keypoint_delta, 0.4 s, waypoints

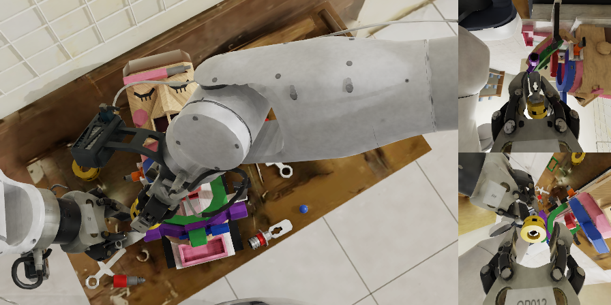R -103 794 137, -42 87 -24, 37 41 83, 66. L -136 849 119, 60 79 5, -22 10 97, 22. Camera 1114, 0 97 26, 100 0 0

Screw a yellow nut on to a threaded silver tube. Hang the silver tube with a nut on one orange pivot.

R500500498520506488486496512 L500500500503499487497501513
